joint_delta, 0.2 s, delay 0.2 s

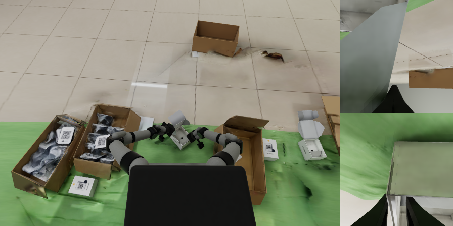R joints -47 31 -84 -72 -112 -27 -6, 429 -115 78, 28 22 -93, -61 80 1, 19. L joints -53 35 -88 -88 -114 -4 -11, 463 23 187, 55 -50 -67, 66 75 -1, 0. Camera -112 16 1408, 49 2 -87, 2 -100 -1

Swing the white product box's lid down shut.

R427588460377555497469501 L490489471495508497490500
